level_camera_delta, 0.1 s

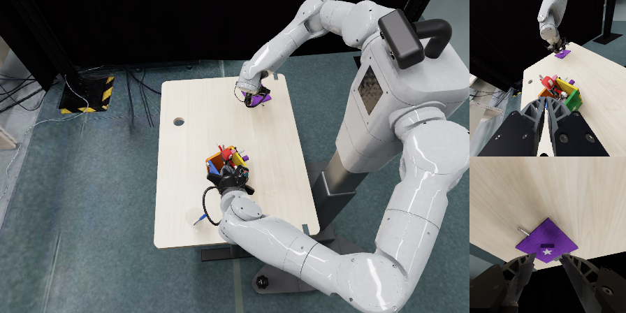R 86 1016 934, 13 86 50, -94 -5 33, 48. L -28 841 446, -13 52 84, 88 46 -14, 0. Camera 1071, 0 86 50, 100 0 0

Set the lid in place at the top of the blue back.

R505514509500501499501 L500500500
